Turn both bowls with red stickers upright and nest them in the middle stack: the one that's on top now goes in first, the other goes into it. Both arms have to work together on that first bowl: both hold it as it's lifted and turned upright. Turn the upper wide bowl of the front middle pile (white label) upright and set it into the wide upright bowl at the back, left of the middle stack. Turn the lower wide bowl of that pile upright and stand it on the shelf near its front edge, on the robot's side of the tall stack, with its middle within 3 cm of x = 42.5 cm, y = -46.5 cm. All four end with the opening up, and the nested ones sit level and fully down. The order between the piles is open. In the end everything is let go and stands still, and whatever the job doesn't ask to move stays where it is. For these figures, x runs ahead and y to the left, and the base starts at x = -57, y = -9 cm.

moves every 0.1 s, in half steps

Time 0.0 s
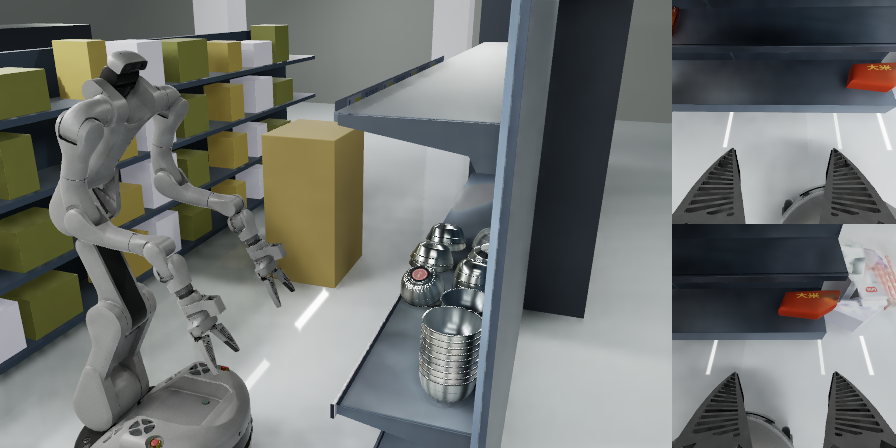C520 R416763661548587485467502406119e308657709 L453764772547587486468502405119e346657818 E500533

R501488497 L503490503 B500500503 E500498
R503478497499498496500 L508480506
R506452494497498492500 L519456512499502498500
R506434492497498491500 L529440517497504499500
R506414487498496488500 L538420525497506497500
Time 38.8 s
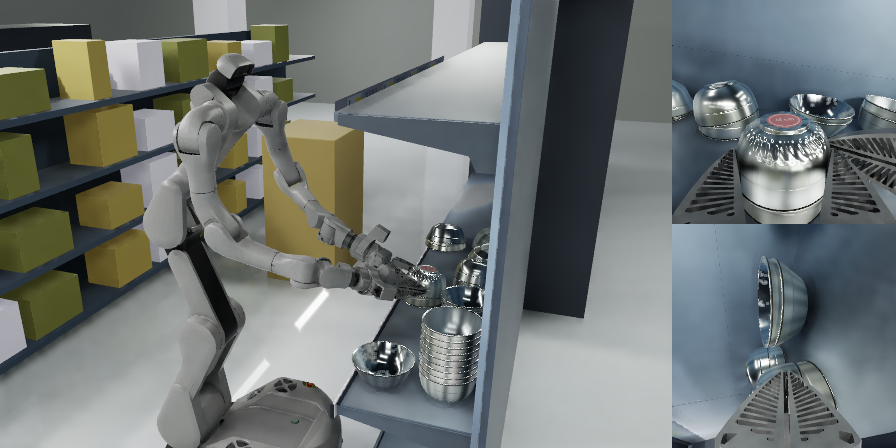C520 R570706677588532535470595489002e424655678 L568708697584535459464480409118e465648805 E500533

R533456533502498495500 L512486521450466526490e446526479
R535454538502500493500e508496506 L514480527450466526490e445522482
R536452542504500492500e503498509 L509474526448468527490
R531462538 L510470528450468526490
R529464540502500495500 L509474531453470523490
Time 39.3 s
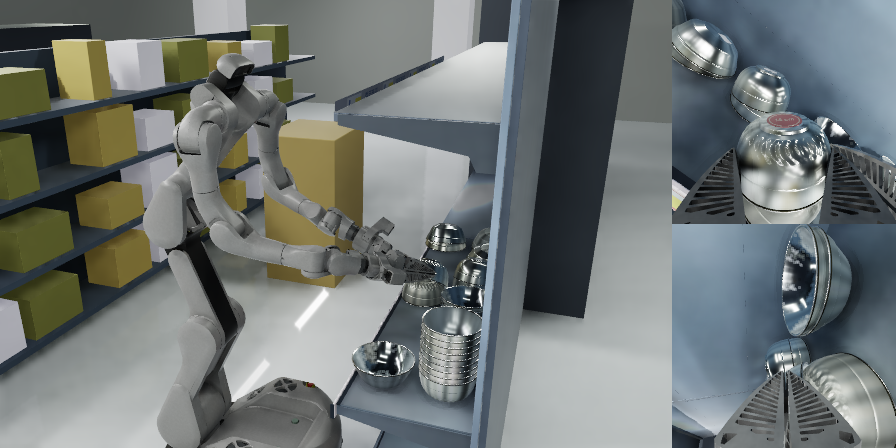C520 R577695687589527536475596490002e426653681 L571704704585541468500438421118e454652802 E500533

R527464546502500493500 L508480533455470523490
R522474539502502495500 L505484532459472521490
R520480538e497500503 L502488529462476520490
R514488533501500497500e494504496 L500490523470480517490
R508498523 L499494520476482515490e465508481
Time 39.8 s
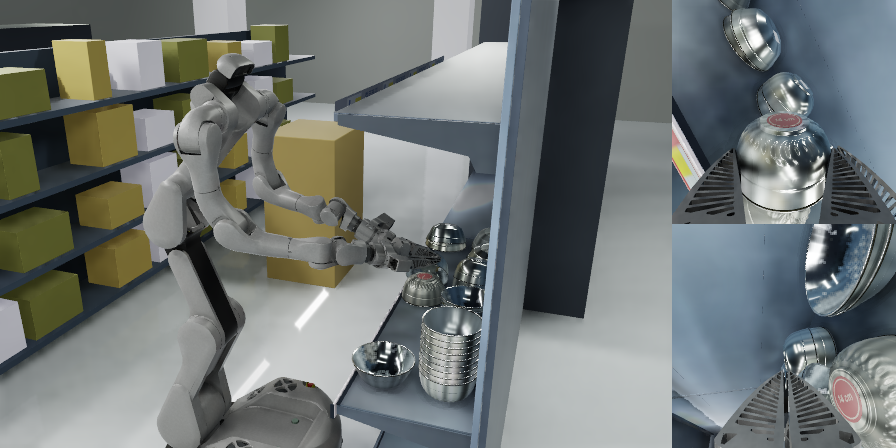C520 R582689696590522537479598492002e427653683 L571702710584546471524420445118e446654799 E500533

R505504513 L499494515483486511490e472506482
R502506512 L500496511487490507490
R492504503504502499500 L500498506492496503490
R483502493508502499500e478510487 L502496506
R471500485515504499500e466514482 L504498505
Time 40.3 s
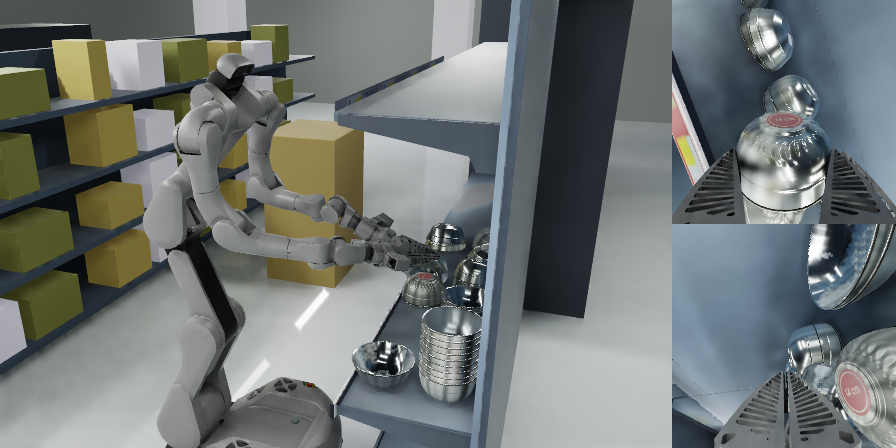C520 R582687698591519537481598497002e425653684 L571702712584547472532417454117e442655797 E500533

R464500477516504496500 L504498505
R455512476528508494536 L504496505
R450524473538510493536 L503496503
R450538480538508493520 L503498503
R458536483533506492500
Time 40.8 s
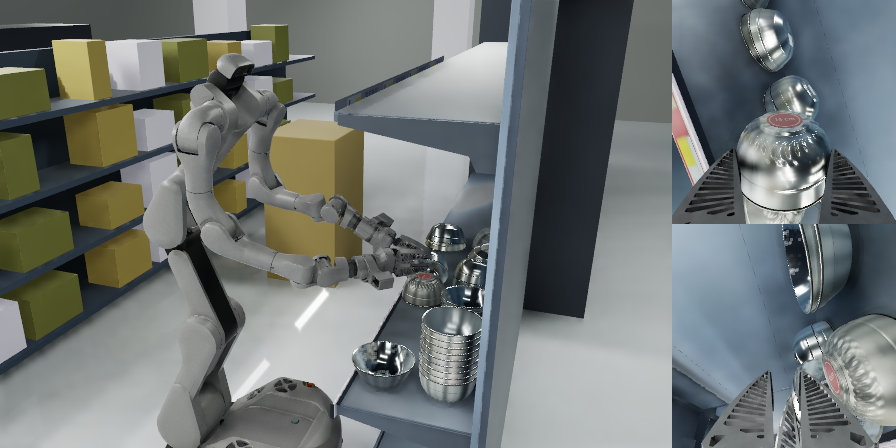C520 R572689691594502533489596524036e418655682 L571702712584547472532417455117e442655797 E500533

R476524492518504498500
R490514497
R497504499
R497504499
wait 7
R510502509
R518504519
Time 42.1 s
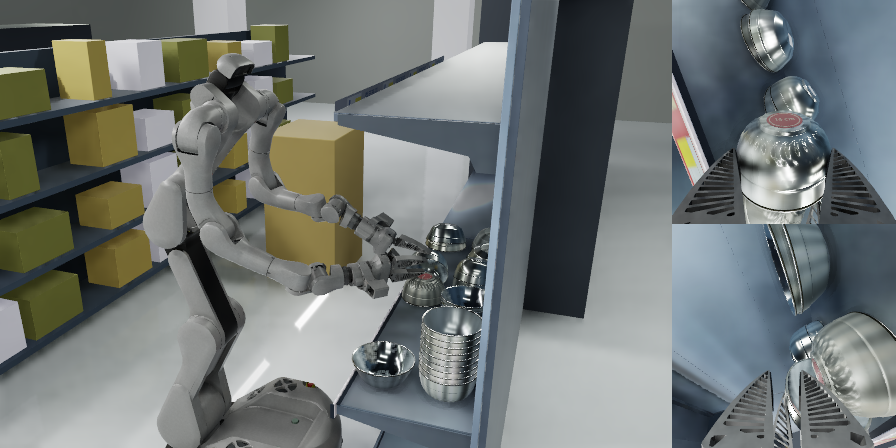C520 R570692691595501532489595530037e418655682 L571702712584547473532417455117e442655797 E500533

R530500530502498499500
R536498534
R532494531
R524490525
R516488520
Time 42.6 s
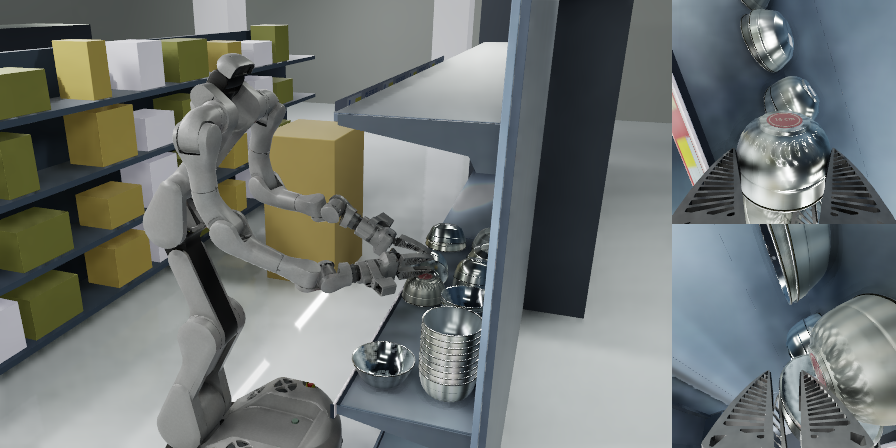C520 R576693697595501533489595531037e424654683 L571702712584547473532417455117e442655797 E500533

R513486519
R510488516e496502495
R509488514e495504491
R506496498497502499463
R504494499499502498463
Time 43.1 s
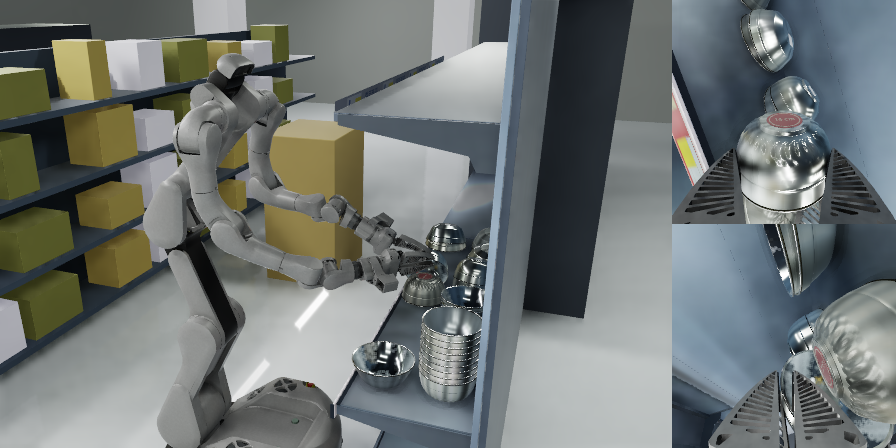C520 R578691700595500532489595531011e423654683 L571702712584547473532417455117e442655797 E500533

R503494501499500498483
hold
R501498504
R501498504
R501490508497498499496 L501492504496500501490
R502480512494498500496 L500484506494498500490
R502464523485498501496 L501470515487498500490
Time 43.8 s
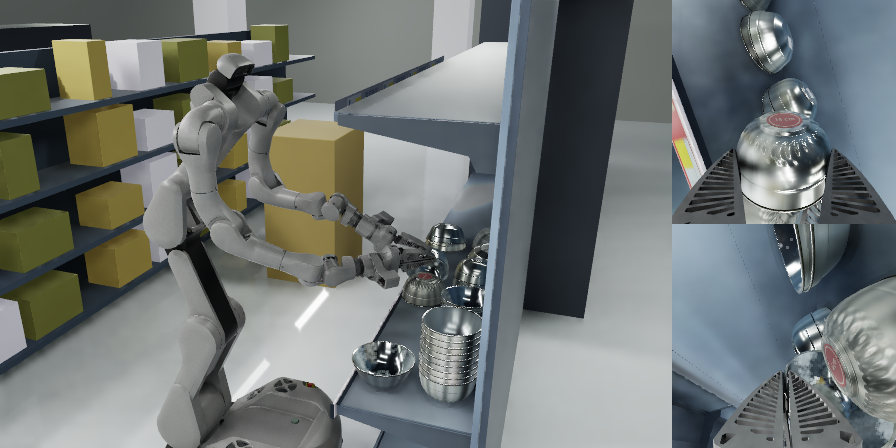C520 R578689701594500533490595529004e423654684 L572700713584547472533416457117e442655798 E500533

R502452529481498500496 L500460519481498500490
R501438532477498500496 L500448519476498498490
R501434533474498499496 L500446519472498499490
R501436532470498500496e474504503 L498448513470498500490
R499438528468498501496e479506495 L499450509468498501490
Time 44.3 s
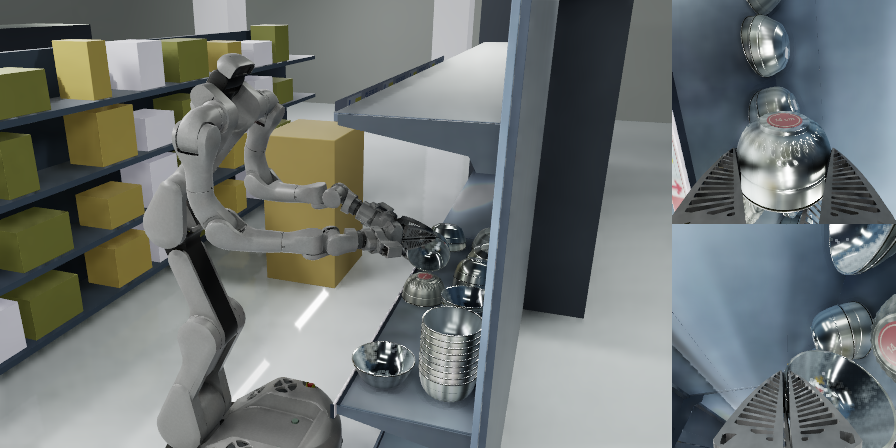C520 R580673709594509533489599504004e416654688 L572687718584540463535408480117e436652804 E500533

R497450516465496502496 L497462497464498500490
R498460511463496503496 L496470489462498501490e464502489
R499470509455496504496 L495478481455496504490e464504477
R500474506447496506496 L494482472447496506490
R498482501437494508496 L495486462437496508490
